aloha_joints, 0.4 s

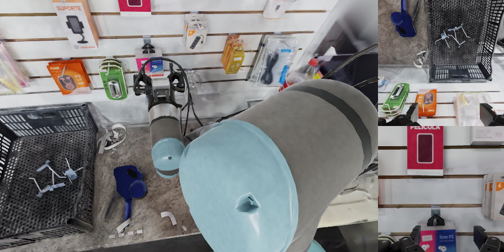R joints 115 -63 125 -241 -114 180, 554 -25 495, 100 1 -1, 1 -100 0, 78. L joints 72 -125 111 -103 -81 -16, 380 363 623, 49 1 -87, 0 100 0, 88. Camera 59 -2 930, 52 -16 -84, -16 -98 9
[1.250, -2.189, 1.938, -1.801, -1.414, -0.283, 1.00, 1.999, -1.100, 2.186, -4.212, -1.990, 3.149, 0.89]

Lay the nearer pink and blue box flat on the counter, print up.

[1.250, -2.189, 1.938, -1.801, -1.414, -0.283, 1.00, 2.054, -1.034, 2.131, -4.240, -2.052, 3.142, 0.89]
